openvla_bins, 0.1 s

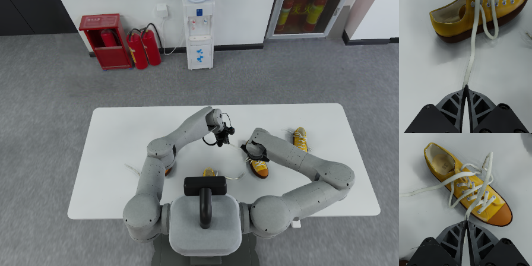R 283 133 1235, 13 38 92, 84 46 -30, 3. L 161 55 1332, 41 51 75, -21 86 -47, 3. Camera 1268, -2 -49 -87

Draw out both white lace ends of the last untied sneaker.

138 123 120 125 119 110 0 127 125 122 128 128 128 0
